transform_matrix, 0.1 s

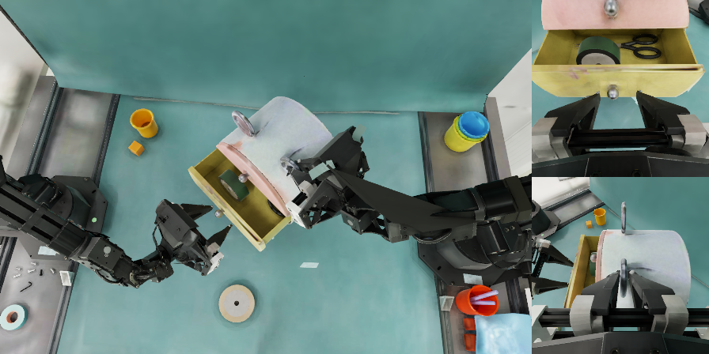R 50 -68 272, 56 62 -54, 74 -67 0, 9. L -11 89 131, 64 -57 -52, -66 -75 0, 52. Camera -202 -29 873, 37 2 -93, 6 -100 0
right matrix: 0.367 0.739 0.564 0.050 0.400 -0.673 0.622 -0.068 0.840 -0.003 -0.543 0.272; gripper: 0.009
left matrix: 0.388 -0.664 0.639 -0.011 -0.347 -0.748 -0.567 0.089 0.854 -0.002 -0.520 0.131; gripper: 0.052

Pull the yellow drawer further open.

right matrix: 0.371 0.738 0.563 0.050 0.417 -0.674 0.610 -0.070 0.830 0.009 -0.558 0.265; gripper: 0.000
left matrix: 0.386 -0.660 0.645 -0.008 -0.334 -0.752 -0.569 0.089 0.860 0.004 -0.510 0.136
